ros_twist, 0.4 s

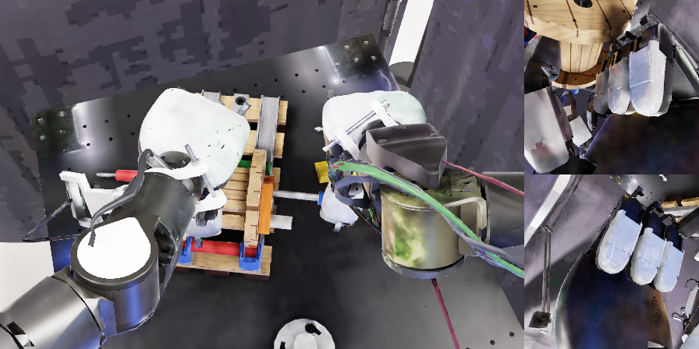R 442 -89 109, 11 48 -87, -91 40 11, 24, tips 33 95 71, 33 45 76, 25 75 6, 39 75 -6, 52 74 -22. L 489 38 116, 6 -29 -96, 91 -39 17, 45, tips 22 -103 71, 21 -32 73, 23 -72 9, 39 -70 -3, 56 -67 -12. Camera 171 74 698, 47 -14 -87, -29 -96 0

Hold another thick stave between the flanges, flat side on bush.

right_twist: {linear: {x: -0.001, y: 0.008, z: -0.002}, angular: {x: 0.05, y: 0.01, z: -0.02}}
right_gripper: {position: 0.000}
right_thumb: {thumb_x: 0.001, thumb_y: -0.016, thumb_z: -0.005}
right_index: {index_x: 0.000, index_y: 0.012, index_z: -0.005}
right_middle: {middle_x: 0.000, middle_y: 0.000, middle_z: 0.000}
right_ring: {ring_x: 0.000, ring_y: 0.000, ring_z: 0.000}
right_little: {little_x: 0.000, little_y: 0.000, little_z: 0.000}
left_twist: {linear: {x: 0.000, y: 0.000, z: 0.000}, angular: {x: 0.00, y: 0.00, z: 0.00}}
left_gripper: {position: 0.000}
left_thumb: {thumb_x: 0.000, thumb_y: 0.000, thumb_z: 0.000}
left_index: {index_x: 0.000, index_y: 0.000, index_z: 0.000}
left_middle: {middle_x: 0.000, middle_y: 0.000, middle_z: 0.000}
left_ring: {ring_x: 0.000, ring_y: 0.000, ring_z: 0.000}
left_little: {little_x: 0.000, little_y: 0.000, little_z: 0.000}
